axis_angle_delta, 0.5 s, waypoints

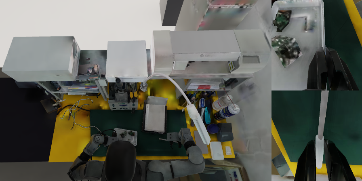R 166 -326 33, -20 -5 -98, 98 -9 -20, 10. L 138 55 31, -6 -80 -60, -100 8 0, 2. Camera 65 -36 1097, 39 1 -92, 6 -100 1

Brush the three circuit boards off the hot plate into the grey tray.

right position: -0.2 -0.2 -1.6; rotation: -0.62 0.71 -0.33 0.4; gripper: 0.0
left position: 0.0 0.2 -1.2; rotation: 0.75 0.55 -0.38 0.4; gripper: 0.0
